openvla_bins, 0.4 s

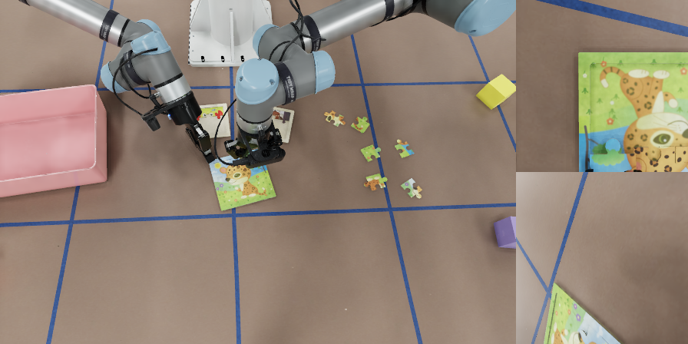R -127 -37 888, 38 82 42, -44 -24 87, 0. L -15 -41 883, -4 41 91, -96 25 -16, 39. Camera 815, 4 -41 -91

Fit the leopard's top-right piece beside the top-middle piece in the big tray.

128 128 128 128 128 128 0 128 130 132 128 128 128 1
